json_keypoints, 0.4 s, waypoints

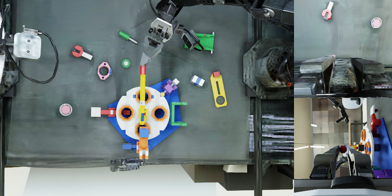R -3 -30 151, -91 41 3, -4 -2 -100, 16. L -7 287 241, 0 -8 -100, -100 0 0, 25. Camera -122 0 852, 3 -6 -100, 0 -100 6
{"right": {"points": [106.6, -79.3, 147.4, -1.9, -29.2, 168.5, -3.2, -29.9, 132.6]}, "left": {"points": [-7.4, 297.2, 360.6, -30.1, 287.3, 241.0, 15.4, 287.4, 241.0]}}

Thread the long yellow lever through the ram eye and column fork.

{"right": {"points": [97.3, -79.1, 148.4, -11.6, -29.3, 161.5, -12.3, -29.6, 141.5]}, "left": {"points": [-7.3, 297.1, 360.5, -30.2, 287.4, 240.9, 15.8, 287.4, 240.9]}}
